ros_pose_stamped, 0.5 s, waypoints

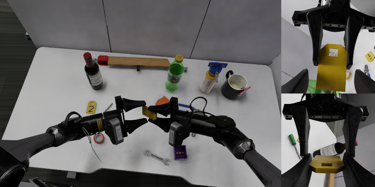R 269 -13 268, 20 94 -27, 54 12 84, 37. L 275 21 260, 38 -92 -8, -57 -17 -81, 59. Camera -4 -7 938, 46 5 -89, 12 -99 0
right_pose: {position: {x: 0.2687, y: -0.0130, z: 0.2680}, orientation: {x: -0.286, y: -0.743, z: -0.598, w: 0.093}}
right_gripper: {position: 0.0370}
left_pose: {position: {x: 0.2746, y: 0.0206, z: 0.2599}, orientation: {x: 0.360, y: -0.640, z: 0.675, w: 0.078}}
left_gripper: {position: 0.0594}

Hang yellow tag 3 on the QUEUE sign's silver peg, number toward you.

right_pose: {position: {x: 0.2662, y: -0.0123, z: 0.2686}, orientation: {x: -0.283, y: -0.743, z: -0.598, w: 0.098}}
right_gripper: {position: 0.0259}
left_pose: {position: {x: 0.2533, y: 0.0712, z: 0.2641}, orientation: {x: 0.357, y: -0.642, z: 0.674, w: 0.076}}
left_gripper: {position: 0.0598}
